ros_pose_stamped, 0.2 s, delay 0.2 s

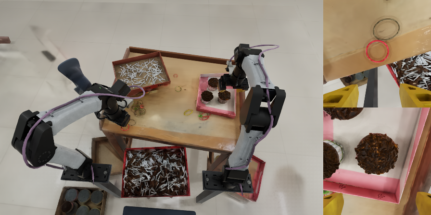R 402 -332 132, 9 -1 -100, 5 -100 1, 72. L 219 180 97, 12 -6 -99, -39 -92 1, 40. Camera -177 -38 881, 52 4 -85, 7 -100 0
right_pose: {position: {x: 0.4017, y: -0.3319, z: 0.1322}, orientation: {x: 0.999, y: 0.025, z: 0.047, w: 0.006}}
right_gripper: {position: 0.0716}
left_pose: {position: {x: 0.2188, y: 0.1803, z: 0.0968}, orientation: {x: 0.978, y: -0.200, z: 0.063, w: 0.015}}
left_gripper: {position: 0.0399}

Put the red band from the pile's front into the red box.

right_pose: {position: {x: 0.3730, y: -0.3534, z: 0.1417}, orientation: {x: 0.994, y: 0.047, z: 0.097, w: -0.003}}
right_gripper: {position: 0.0724}
left_pose: {position: {x: 0.2208, y: 0.1806, z: 0.0919}, orientation: {x: 0.979, y: -0.194, z: 0.060, w: 0.010}}
left_gripper: {position: 0.0405}
